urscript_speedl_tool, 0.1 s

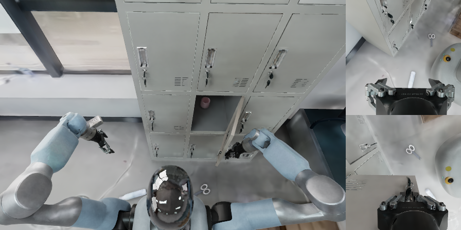R 326 1113 474, -35 93 13, -37 -1 -93, 17. L -334 988 477, 26 96 14, 50 -1 -86, 103. Camera 1778, 0 83 56, 100 0 0

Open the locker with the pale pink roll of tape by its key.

speedl(in_tool([0.052, -0.007, -0.021, -0.10, -0.05, -0.24]), a=5) # right
rq_move(255) # right
speedl(in_tool([0.000, 0.000, 0.000, 0.00, 0.00, 0.00]), a=5) # left
rq_move(0) # left
